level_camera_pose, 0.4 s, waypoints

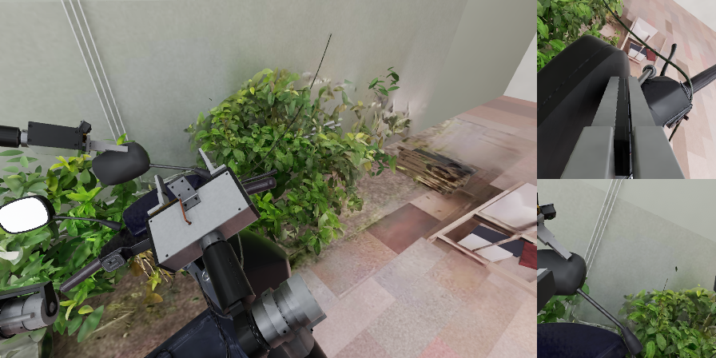R -157 251 384, -47 -19 86, 84 -39 37, 82. L -363 305 554, 79 40 46, 61 -49 -62, 0. Base. Camera 1518, 0 58 81, 100 0 0
R461563346453481586584461537082 L409576388579540546561451438000 B500500500

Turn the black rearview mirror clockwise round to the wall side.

L407578393575539553566450443000
